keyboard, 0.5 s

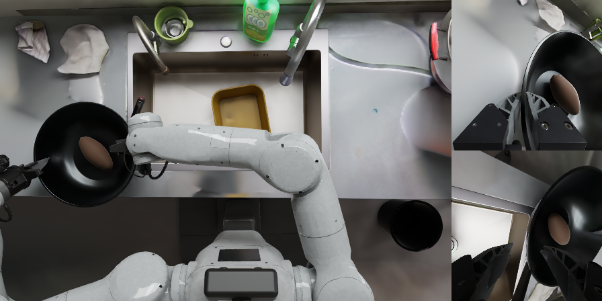R -294 945 23, -39 92 -4, -91 -39 -15, 54. L -588 991 -26, 28 85 45, 91 -38 15, 6. Camera 1243, -4 100 1, 100 4 0

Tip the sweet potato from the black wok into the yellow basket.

R> a11 f23 s2 L> x6
